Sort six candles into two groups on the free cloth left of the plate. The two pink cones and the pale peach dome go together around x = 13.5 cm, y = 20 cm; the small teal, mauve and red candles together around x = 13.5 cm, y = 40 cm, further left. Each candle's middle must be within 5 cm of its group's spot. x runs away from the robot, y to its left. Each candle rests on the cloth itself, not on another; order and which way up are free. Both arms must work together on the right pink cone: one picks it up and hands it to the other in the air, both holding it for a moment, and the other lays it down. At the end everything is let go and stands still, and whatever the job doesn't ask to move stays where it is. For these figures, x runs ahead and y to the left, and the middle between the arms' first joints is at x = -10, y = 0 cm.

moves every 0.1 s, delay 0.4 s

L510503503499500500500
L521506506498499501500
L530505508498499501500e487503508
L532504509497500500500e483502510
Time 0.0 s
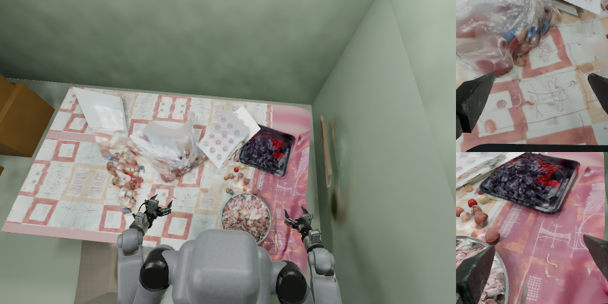C567 R589798301488558581598496518089e591735150 L420803313524560576595502468088e417759168

L533507507496501500500
L532505509498500500500
L532505509498500500500e443483526
L533508506497500500500e434479537
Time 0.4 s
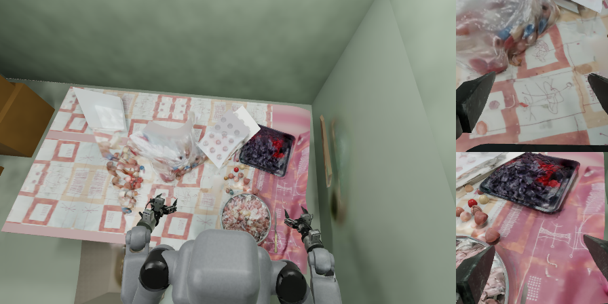C567 R589798301488558581598496518089e591735150 L427806315521564574596502471088e414760170

L533510504496501501500
L533508505497501501500
L532506507497500501473
L532507507497500500473e472507557
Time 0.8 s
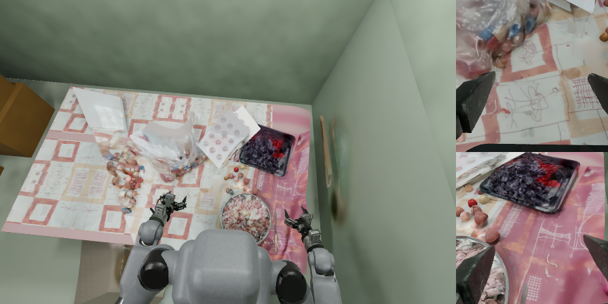C567 R589798301488558581598496518089e591735150 L438808319519567572596501473088e400759179

L531506509498501501480
L530508508497500501494
L531507508497500500500e497517552
L530507509497500500500e501517551
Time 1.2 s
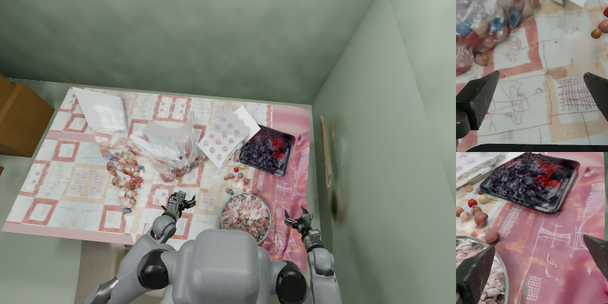C567 R589798301488558581598496518089e591735150 L450812321517571568597500475074e384759198

L529507510498500501500
L530507510498500501500
L531508508497500500500e516519543
L529507510497499501500e518517542
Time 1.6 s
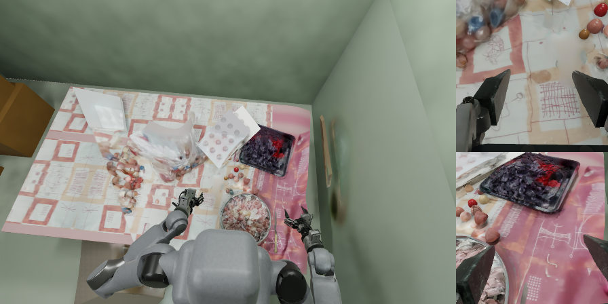C567 R589798301488558581598496518089e591735150 L461816324516574565597500476062e381766218

L529507510497499501500
L530507509498500500500
L528508508497499501500e525514531
L528509508497499501500e526512533
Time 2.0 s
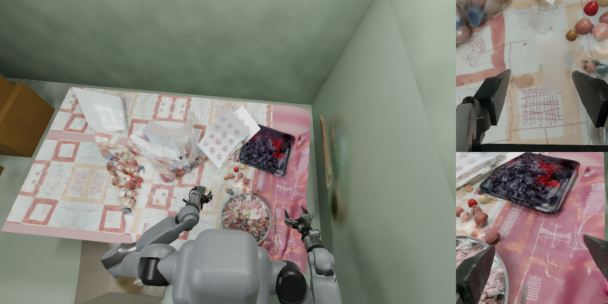C567 R589798301488558581598496518089e591735150 L472819327515577562597500477062e385773233

L529507511498499501500
L528509509497499501500
L528509509497499501500e525505530
L526509509496499501500e522500534
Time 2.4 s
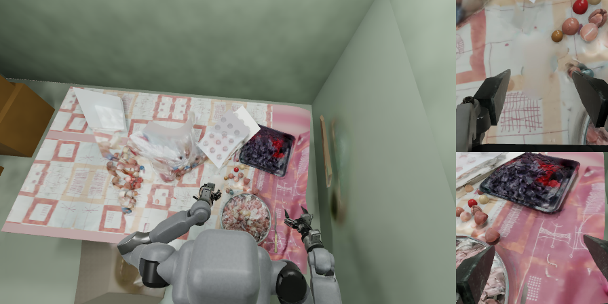C567 R589798301488558581598496518089e591735150 L483822330513580558598500479062e396781246

L526508511497499501500
L527509510497498501500
L527511508497498501500e524498528
L527511509497499501500e520493533
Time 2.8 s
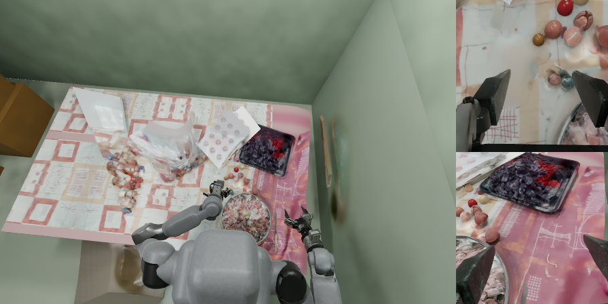C567 R589798301488558581598496518089e591735150 L495825333511583555598500480062e408786257

L524511512498499502500
L525511511497499502500
L525513510497499502500e523492526
L524513511497498501500e520488530
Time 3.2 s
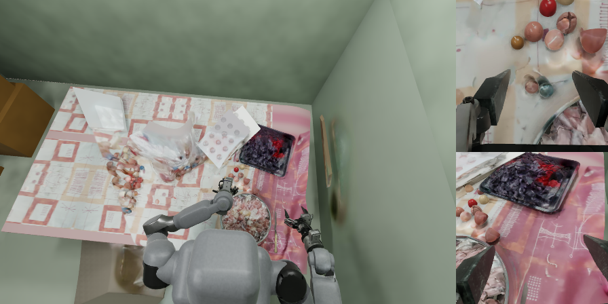C567 R589798301488558581598496518089e591735150 L507829336510586551598499482062e418787267

L523513512497499502500
L524513511497499501500
L514508507e511488520
L510507506499499501500e507484523
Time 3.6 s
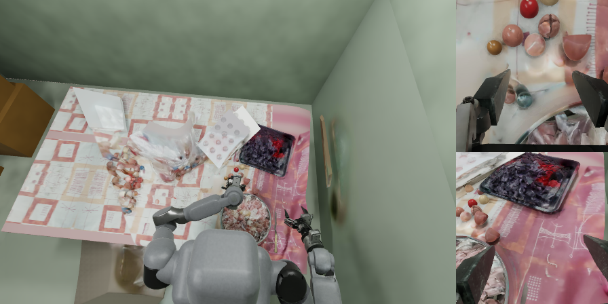C567 R589798301488558581598496518089e591735150 L517833340508588547599500484062e428785277

L511507510499499502500
L514508507
L509506505e507487517
L506505504499500501500e503483521
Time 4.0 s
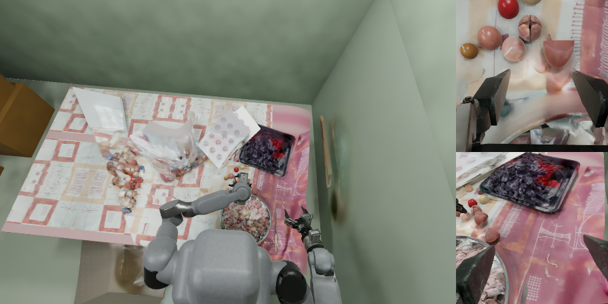C567 R589798301488558581598496518089e591735150 L527838344507590543599500486062e437781285

L505502507
L506503505
L506503502499499500500e504486514
L505502503e503483518
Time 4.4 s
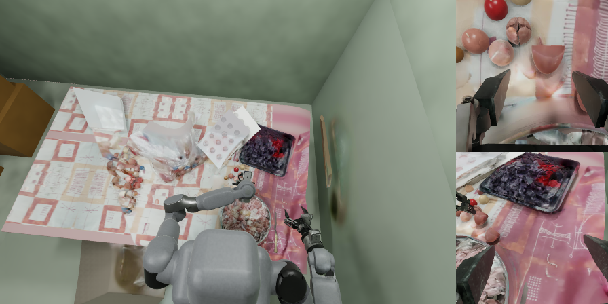C567 R589798301488558581598496518089e591735150 L531841345506591541599500487062e441778291

L503500508
L505502504
L504502502
L503500501e502490509
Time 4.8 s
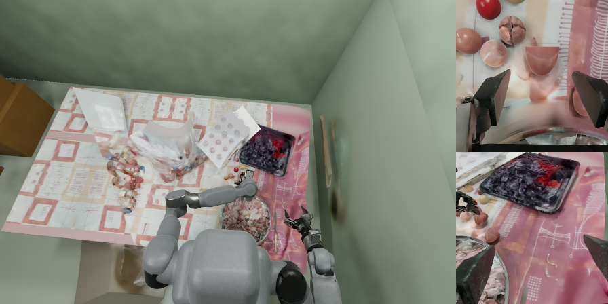C567 R589798301488558581598496518089e591735150 L534843346505592540599500487062e442773296

Le500490509
L499499504
L498501502
L498500501
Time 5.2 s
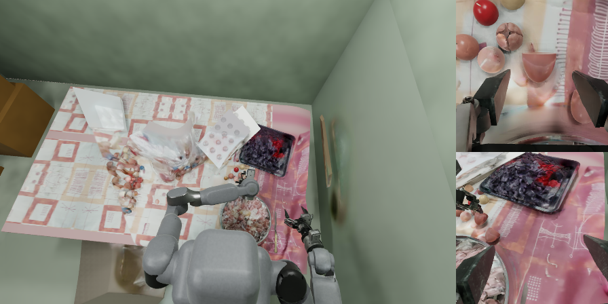C567 R589798301488558581598496518089e591735150 L535843348505591540599501487062e444770298

hold
hold
hold
L499511505499498500500
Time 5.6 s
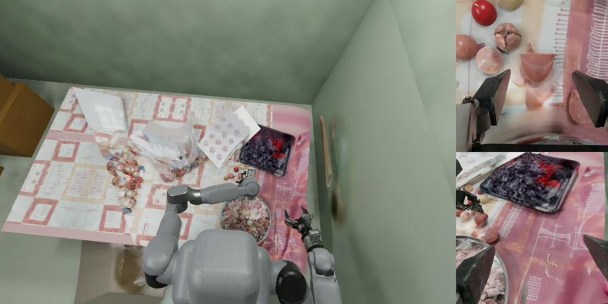C567 R589798301488558581598496518089e591735150 L536843348505591541599501487062e444768300

L500520508
L499517505500498501500
L499515503
L502514504e505495504
L500515505e504494505
L500510507
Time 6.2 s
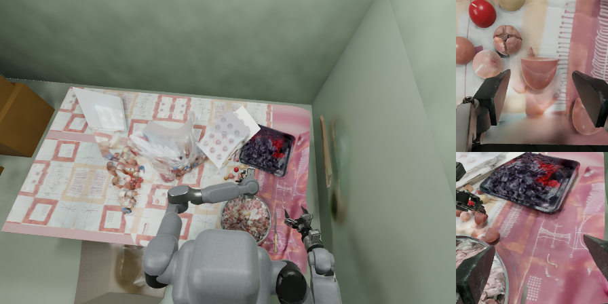C567 R589798301488558581598496518089e591735150 L535847350504591540599501489062e445769300

L501507504
L501506503
L502506503
L501506502
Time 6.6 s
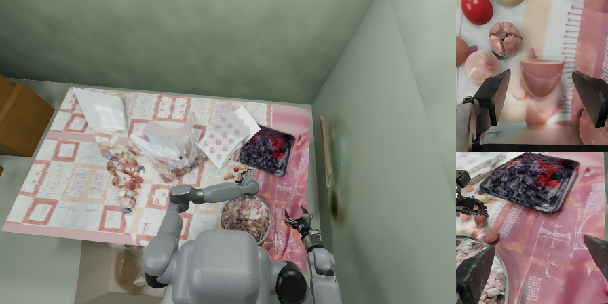C567 R589798301488558581598496518089e591735150 L535852351503592540599501489062e446768301

L501506502e502496503
L501507501e502496504
L501504503
L501502501
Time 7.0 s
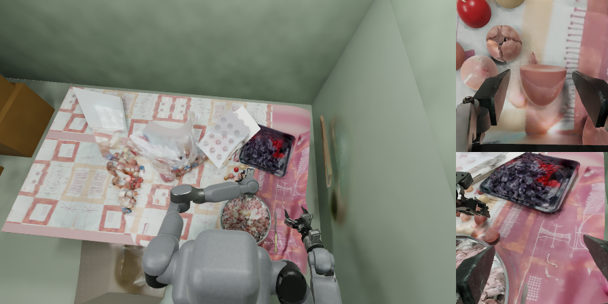C567 R589798301488558581598496518089e591735150 L535855353503591540599501490062e448768301

hold
hold
hold
hold
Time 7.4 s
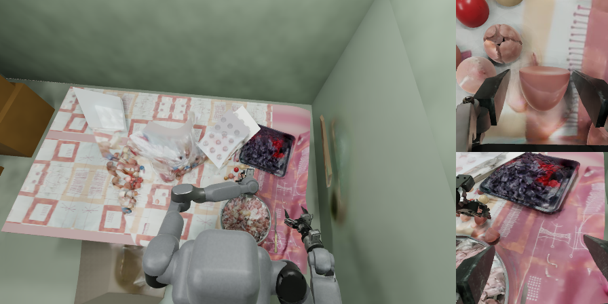C567 R589798301488558581598496518089e591735150 L535857354503592540599502489062e448767302

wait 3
L500500501500500500460
L500500501500500500460
L500500500500500500460
L500500499500500500460
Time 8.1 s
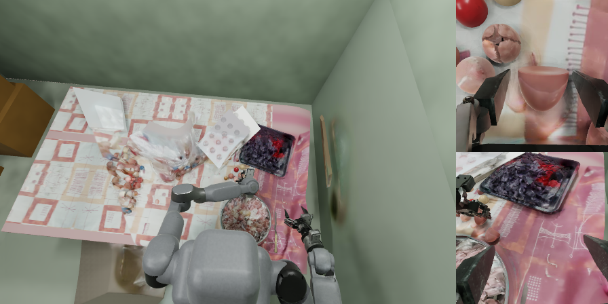C567 R589798301488558581598496518089e591735150 L536857354503592540599501489062e449767302

L500500500500500500460
L500500500500500500460
L500487499
L500475499
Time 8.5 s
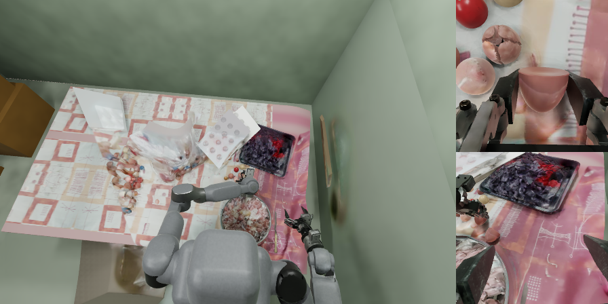C567 R589798301488558581598496518089e591735150 L536857354503591540599501489042e449767302

L495468496500503499490
L487468491500505499490
L484471489500505500490
L484473486500505499490
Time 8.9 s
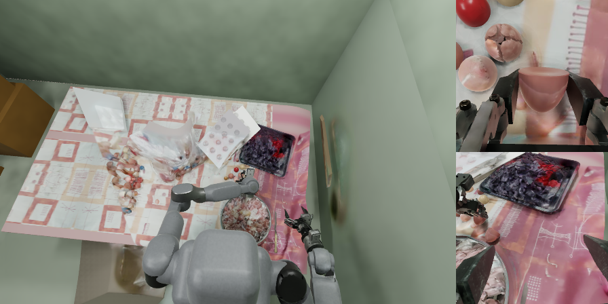C567 R589798301488558581598496518089e591735150 L535855353502592540599502490042e447766302

Re505495501 L481475483501504499490
Re505494501 L476477482501504500490e468485505
L487484486500504499490e479483508
L484483489501504500490
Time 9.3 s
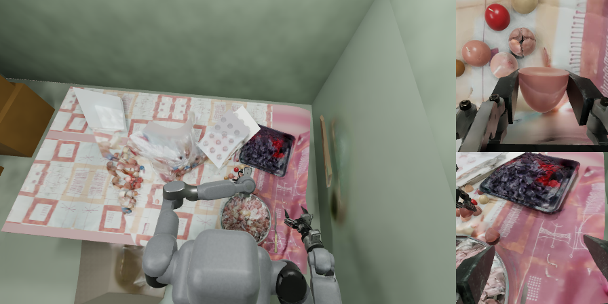C567 R589798301488558581598496518089e591735151 L530843350505592539599501484042e438763304

L479481484500504500490
L482484485500504500490
L484486486500504500490e479482504
L481487484500504500490e477478504
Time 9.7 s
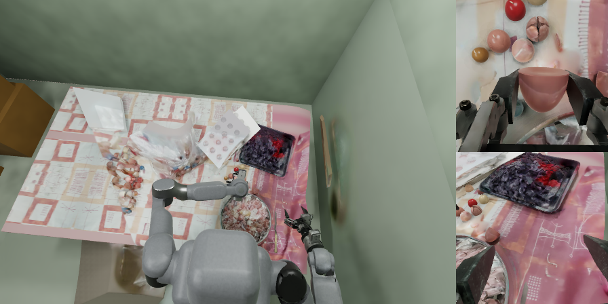C567 R589798301488558581598496518089e592733151 L522835344507592540598501479042e427758306

L477488485501504500490
L478491481500504500490
L477494481500505500490
L477496482500505499490e472483494
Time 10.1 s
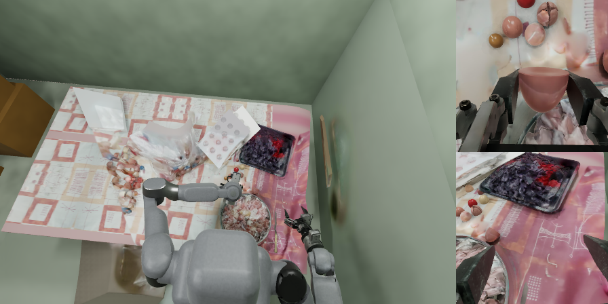C567 R589798301488558581598496518089e592733151 L514830338509592539597501475042e418753306

Re504495501 L476500481500504500490e473482494
Re504495501 L476501481501504500490
R493507505496502500500 L477505481500504500490
R487513511493505501500 L476508480499504500490
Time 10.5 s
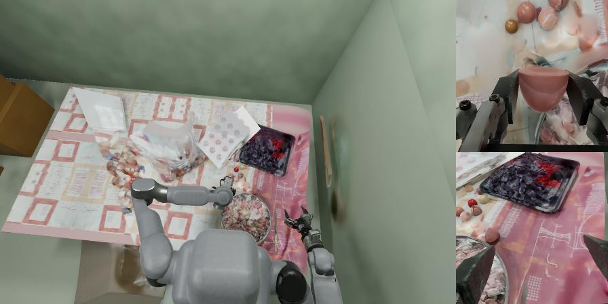C567 R589798301488558581598496518089e592733151 L506827332511592538595501470042e408749304

R477512517493505503500 L477509480500504500490
R476513518493506503500e529524529 L476510479500504501490
R476512520494505502500e532524535 L477510478499504500490
R475514517492504502500 L477510479499504500490
